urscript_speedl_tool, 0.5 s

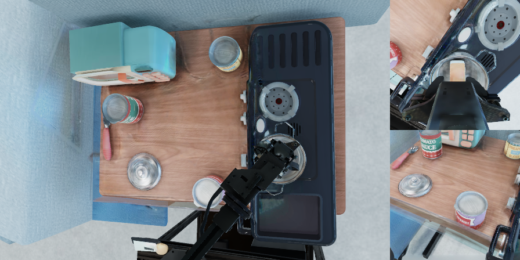R -31 653 -45, -1 100 -2, 79 2 62, 33. Camera 749, -28 96 2, 96 28 0

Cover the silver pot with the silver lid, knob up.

speedl(in_tool([0.129, -0.219, -0.025, 0.02, 0.02, 0.24]), a=5)
rq_move(47)
